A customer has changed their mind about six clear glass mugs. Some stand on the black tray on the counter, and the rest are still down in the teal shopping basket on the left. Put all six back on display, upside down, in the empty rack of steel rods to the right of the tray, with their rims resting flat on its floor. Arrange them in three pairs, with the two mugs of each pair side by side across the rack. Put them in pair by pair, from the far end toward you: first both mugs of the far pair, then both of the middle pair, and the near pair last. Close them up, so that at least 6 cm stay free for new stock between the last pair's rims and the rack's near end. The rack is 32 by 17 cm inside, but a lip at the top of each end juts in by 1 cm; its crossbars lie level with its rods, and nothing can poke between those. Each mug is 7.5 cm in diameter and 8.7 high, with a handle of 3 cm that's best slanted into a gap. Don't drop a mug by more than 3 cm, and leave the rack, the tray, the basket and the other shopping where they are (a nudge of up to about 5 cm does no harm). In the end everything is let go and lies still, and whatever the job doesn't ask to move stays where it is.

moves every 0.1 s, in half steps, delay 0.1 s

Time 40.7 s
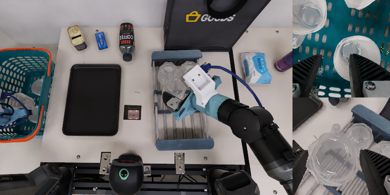C574 R524632294455573552575500566068 L370683284502597526598493517032

R502572502 L498548500
R503572504 L498542500
R501566506 L498530500
R499560508 L498520502
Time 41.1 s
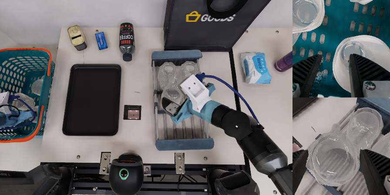C574 R524644294455573551575501566068 L370691283502597526598493517032

R496544513 L500508502500502500468
R494532513 L500502500500502500468
R488518516499500504490 L500500500500502500482
R484510514 L500500500500502500493
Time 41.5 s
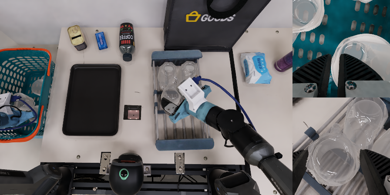C574 R525652296456573552576500565068 L370693283502597526598493517008

R483508511 L500494502500502500493
R481504511 L500490502500502500493
R485502506 L499468504
R488504500 L497448508
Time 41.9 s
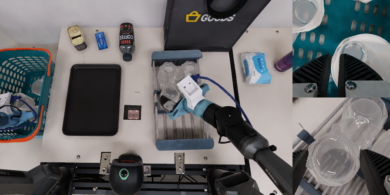C574 R524654299456573553577500563068 L370693283502597526598493517008

R490504498 L494418515504502501493
R489504496 L487396522506502501493
R491502495498496502514 L482372529507500503493
R491500493498496500507 L480356529505500505493
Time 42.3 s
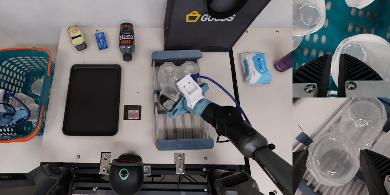C574 R524654299456572553577500563069 L369683285503596526598492516008

R491500493498496500506 L478344530507498509493
R489498494496496503500 L478336531510498513493
R491492493499496504500 L489332532512496514493
R491486493501496506500 L497332533516494516493
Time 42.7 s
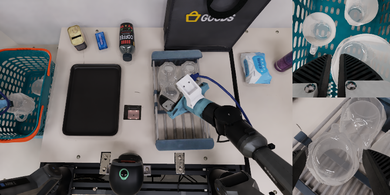C574 R524654300457573553577499563076 L366660289500596529599495516008

R494466489509496507500 L524348539522492509493
R494444485516496510500 L543362546527492502493
R497418480522498513500 L578386561533492491493
R499404478527500516500 L606402575540494480493
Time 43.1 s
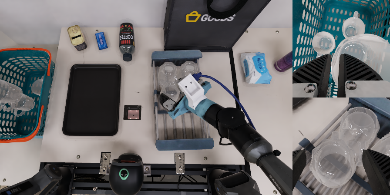C574 R524648300456568558577496563076 L369640295495592538598497519008

R491396481522502525500 L627412582544494469493
R482394485515502534500 L641416578545494463493
R459400496497502549500 L639420568543492459493
R441398509486502559500 L634418561541492460493
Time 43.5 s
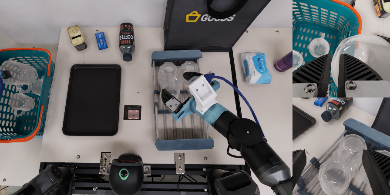C574 R523630299449553568580500560076 L392628308511582557595474519008

R427400515473500567500 L637410551538492454493
R424408517464498570500 L642404542537492448493
R419412514456494573506 L646396529536492442493
R419410514452492574506 L646394519533492438493
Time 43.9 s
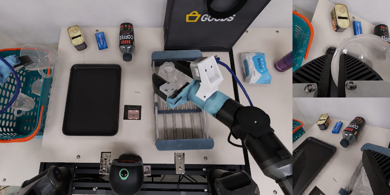C574 R512614303434541563575537555078 L416619315529566569584447516008

R425408511450488570507 L640390504529494435493
R428408507449486568500 L635390494524496432493
R434412502449484564506 L623390482520496428493
R437414499446482560505 L615392473516498427493
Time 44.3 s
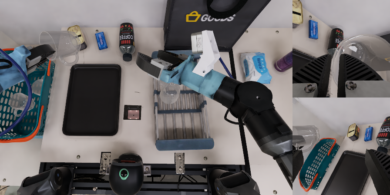C574 R502601307420530553556570544085 L436608315545548575563423511008

R441414497446478559507 L602396465510500430493
R444412492443474555500 L591400460508502432493
R452414487443472551500 L580404454504502433493
R455418484443470549500 L575406448502504433493
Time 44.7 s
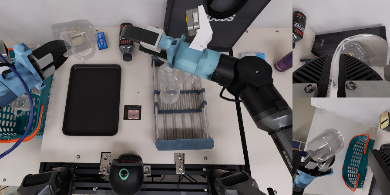C574 R492587309409516539527593524092 L453597310559527576532406509008

R465430481448470542500 L561416449499504439493
R471438480453472535500 L548424453498506446493
R481456483465478523500 L529438463500504462493
R489470483478482515500 L518448473502504473493
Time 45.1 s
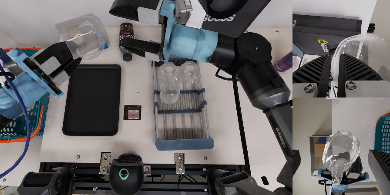C574 R487576308403505525504600498092 L463589304566511575502401513008

R496484484487488508500 L512458482504502483493
R498492486493492505500 L508464485504502489493
R500494488497494505500 L506468487507502493493
R501496490499494504500 L504468487507502495493
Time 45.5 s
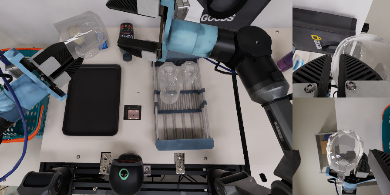C574 R486574308402502521500600491092 L465587303566508575495401515008

R501496490498494502500 L504466487507502495493
R501496490500494502500 L504466487510502497493
R501498490 L504470489508502497493
R501498494 L505476491506502497493
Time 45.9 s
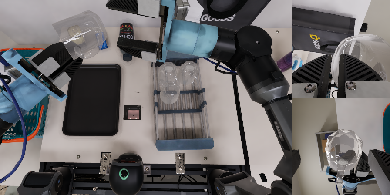C574 R486573307402502520500600491092 L465585302566506575494401514008

L503482495
L502490498
hold
hold
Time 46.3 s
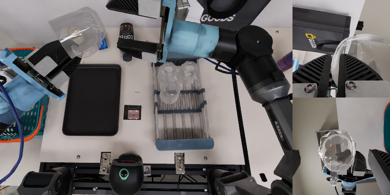C574 R486573307402501519499600491092 L465583302566504575493401511008

hold
hold
hold
hold
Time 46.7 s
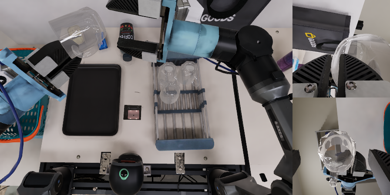C574 R486573307402501519499600491092 L465583301567504574493401512008

hold
R490500503498498498500
R483500507
R458500514495494495500
R438502519493494491500
R429502511493494491500
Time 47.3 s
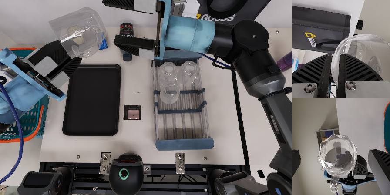C574 R483573309401502517500599490092 L465583301567504574493401512008

R429502500493496491500
R450502493497500494500
R467500493
R485498496500502498460
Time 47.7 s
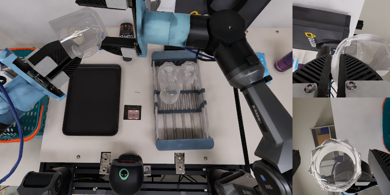C574 R473573308401506513504599487092 L465583301567504574493401512008

R492498499500502498460
R496498501500502498460
R496498501500502500460
R496498501500502500460
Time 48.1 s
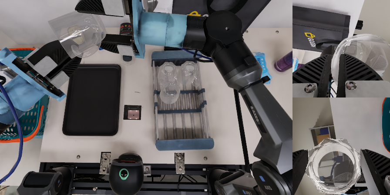C574 R472573308401507513505599486069 L465582301567504574493401512008

R496498501502502500460
R496498501 L500502500500500500525
R496498501 L500502500500500500525
L500504500500500500518
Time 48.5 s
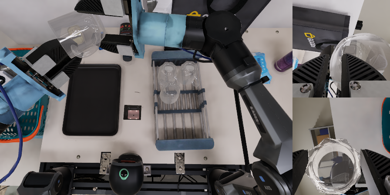C574 R471575309401508514506599487069 L465581301567503574492401511029

R502492498 L500508500
R501488496 L500510500
R501490496 L500510500
R501490496 L500510500
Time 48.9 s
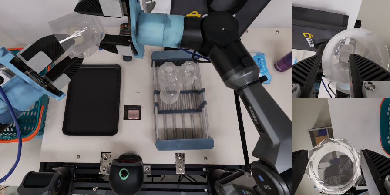C574 R471575309401508514506599487069 L465581301567503574492401511031

R504490497 L493508497
R506492499 L489506494
R513494504 L472508488499498504500
R517496508502500500490 L457512484499498508500
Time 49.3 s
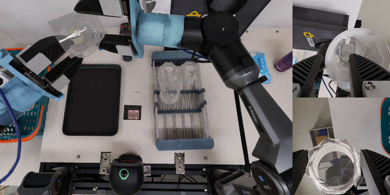C574 R471574309401508514506599487069 L464581300567502574492401510031

R532506513507502495490 L445536494495496523500
R543514518515504490490 L438556507493496535500
R555530518523508480490 L425586529490496554500
R563544515530510473490 L416602549488496569500
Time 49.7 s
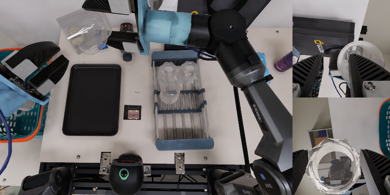C574 R475575311402509517508599491069 L454586300563511576505401511031

R572558512539512464490 L403614557485498577500
R580568510546512457490 L393618556483500579500
R588574509548512453490 L384618547481504578500
R594576508549510450490 L376612538481506576500
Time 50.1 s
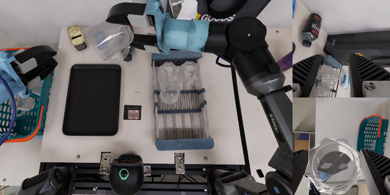C574 R487584312406523525526596511069 L439604308553541574543412518031

R598578506547510449490 L368612525479510574500
R600578504546508445490 L361610518477514574500
R603580497544504443490 L354608507474518573500
R604580493544502441490 L348604500472520571500
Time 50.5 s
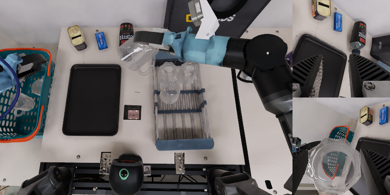C574 R502596311415540535551580533069 L419622311536568564575438523031

R605582487542500441490 L343598491467522567500
R605582485540498440490 L338594483466524568500
R600580481536494440490 L335590476465526564500
R598576477532494441490 L336588470464528560500
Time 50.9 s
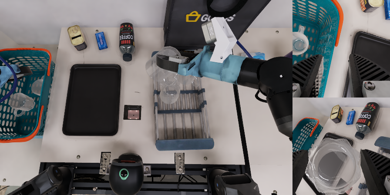C574 R517608308429555544570551549069 L395637309516587546595473518031

R597576472530490441490 L348596472469528549500
R599576469527490439490 L359606476472526543500
R589570471522488444490 L391622486482518529500
R579562472519490451490 L418632494491510520500
